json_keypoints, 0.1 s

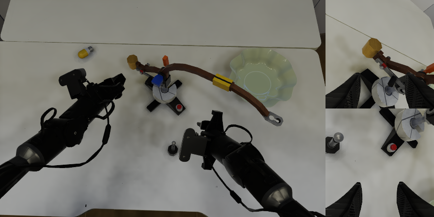R 335 -97 151, 51 30 -81, 86 -10 50, 35. L 441 144 203, 83 -28 -49, 8 -79 60, 45. Camera 106 -16 863, 38 3 -93, 9 -100 0
{"right": {"points": [274.6, -133.0, 248.4, 311.7, -94.3, 137.5, 358.8, -99.6, 165.0]}, "left": {"points": [341.6, 177.5, 261.8, 443.4, 117.6, 222.7, 437.8, 169.6, 183.4]}}

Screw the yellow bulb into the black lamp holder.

{"right": {"points": [283.3, -106.1, 254.8, 304.9, -75.3, 137.6, 355.8, -79.5, 158.9]}, "left": {"points": [366.9, 198.9, 259.7, 463.9, 141.2, 208.0, 459.4, 197.3, 176.8]}}
